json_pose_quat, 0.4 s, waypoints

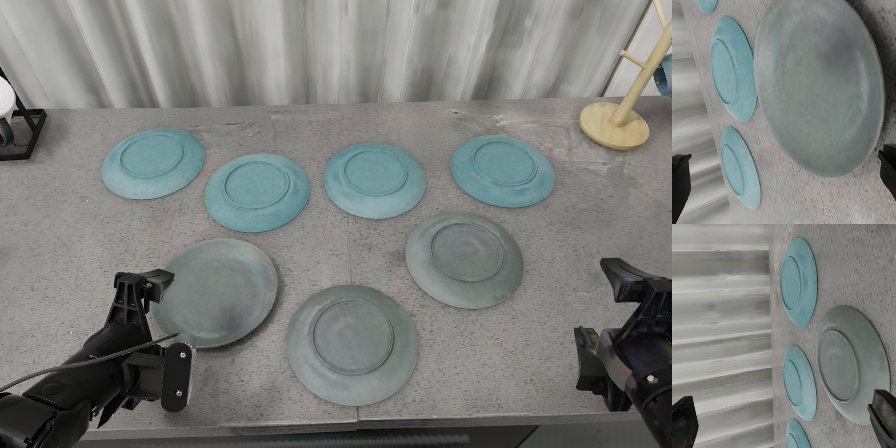R 274 -306 173, 93 -4 -35, -35 -1 -94, 98. L 317 198 103, 81 -23 -55, -53 16 -84, 98. Camera 13 -5 657, 62 -2 -78, -3 -100 0
{"right": {"position": [0.274, -0.306, 0.173], "rotation": [0.390, -0.576, 0.587, -0.413], "gripper": 0.098}, "left": {"position": [0.317, 0.198, 0.103], "rotation": [0.289, -0.528, 0.703, -0.378], "gripper": 0.098}}

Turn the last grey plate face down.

{"right": {"position": [0.272, -0.313, 0.155], "rotation": [0.372, -0.579, 0.605, -0.400]}, "left": {"position": [0.314, 0.195, 0.088], "rotation": [0.280, -0.530, 0.709, -0.372]}}
